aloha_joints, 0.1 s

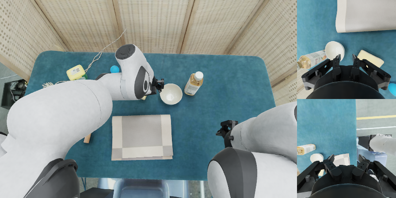R joints 1 -40 -1 -154 1 112 45, 321 -246 308, -4 2 -100, -100 1 4, 85. L joints -17 27 -5 -113 -26 146 128, 588 -17 115, 4 -31 -95, -12 94 -32, 42. Camera 256 -20 862, 36 3 -93, 10 -99 0
[-0.292, 0.466, -0.090, -1.981, -0.454, 2.554, 2.231, 0.50, 0.011, -0.706, -0.015, -2.692, 0.014, 1.950, 0.794, 1.00]

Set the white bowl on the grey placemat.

[-0.276, 0.522, -0.111, -1.936, -0.473, 2.559, 2.278, 0.50, 0.011, -0.706, -0.015, -2.692, 0.014, 1.950, 0.794, 1.00]
